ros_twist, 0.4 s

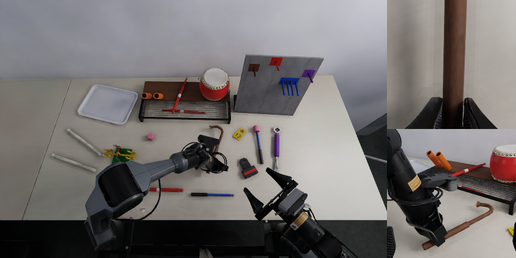R 145 -190 201, 77 62 -17, 62 -78 -5, 95. L 251 -47 39, 18 -24 -95, -35 -92 17, 14. Camera 0 0 850, 45 3 -89, 2 -100 -2

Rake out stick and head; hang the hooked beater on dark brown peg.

right_twist: {linear: {x: 0.000, y: 0.000, z: 0.000}, angular: {x: 0.00, y: 0.00, z: 0.00}}
right_gripper: {position: 0.095}
left_twist: {linear: {x: 0.007, y: 0.000, z: -0.011}, angular: {x: -0.01, y: 0.00, z: -0.01}}
left_gripper: {position: 0.000}
